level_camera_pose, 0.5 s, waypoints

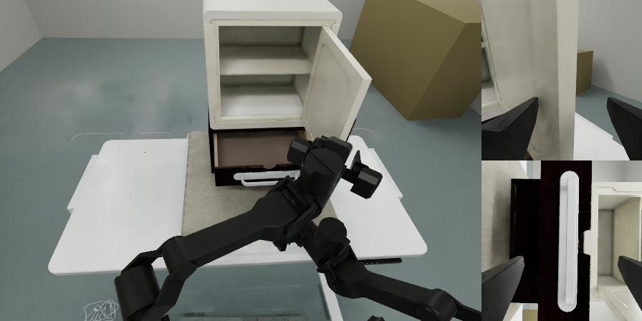R 133 579 427, -44 3 90, -2 -100 2, 84. L 240 388 426, 57 0 82, 82 1 -57, 61. Camera 778, 2 71 70, 100 -3 0
R533645357456503590498400502084 L560597356557500582582501443061

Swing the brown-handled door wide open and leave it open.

R533645357456503590498400503086 L559597351558500582582501442086
